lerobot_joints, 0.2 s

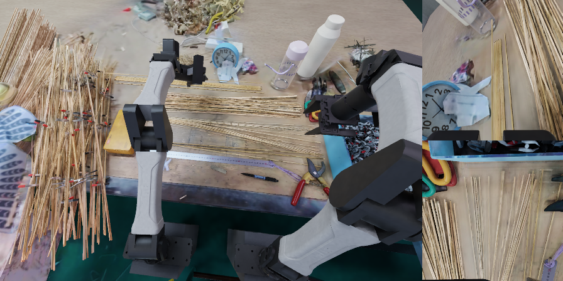R joints -22 116 111 -74 -4 68, 403 -269 144, 19 1 -98, -98 -1 -19, 73. L joints 4 157 150 -48 55 95, 640 94 75, 38 -79 -47, -78 0 -62, 0. Camera 75 10 598, 45 5 -89, 10 -100 0
{"right_j1.pos": -21.6, "right_j2.pos": 116.5, "right_j3.pos": 110.6, "right_j4.pos": -74.3, "right_j5.pos": -4.1, "right_j6.pos": 68.3, "right_grip.pos": 99, "left_j1.pos": 4.2, "left_j2.pos": 157.0, "left_j3.pos": 149.7, "left_j4.pos": -48.4, "left_j5.pos": 55.0, "left_j6.pos": 95.0, "left_grip.pos": 0}

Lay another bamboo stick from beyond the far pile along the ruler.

{"right_j1.pos": -21.6, "right_j2.pos": 116.5, "right_j3.pos": 110.6, "right_j4.pos": -74.3, "right_j5.pos": -4.1, "right_j6.pos": 68.3, "right_grip.pos": 100, "left_j1.pos": 4.1, "left_j2.pos": 158.1, "left_j3.pos": 150.6, "left_j4.pos": -48.9, "left_j5.pos": 54.9, "left_j6.pos": 95.2, "left_grip.pos": 0}
